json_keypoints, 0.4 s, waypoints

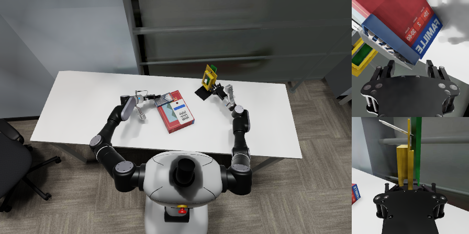R 690 -226 132, 83 55 0, 55 -83 -1, 9. L 617 174 81, 53 -67 -52, 40 74 -55, 53. Camera -146 41 1258, 46 -1 -89, 3 -100 2
{"right": {"points": [589.5, -292.2, 132.0, 681.4, -213.6, 131.8, 697.6, -238.2, 131.4]}, "left": {"points": [553.1, 254.8, 142.9, 631.6, 201.3, 60.9, 602.4, 147.3, 100.9]}}

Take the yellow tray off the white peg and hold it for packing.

{"right": {"points": [588.5, -291.8, 129.8, 683.1, -217.2, 128.6, 694.1, -233.8, 128.4]}, "left": {"points": [545.4, 269.7, 139.2, 623.1, 216.9, 56.2, 595.0, 163.3, 95.4]}}
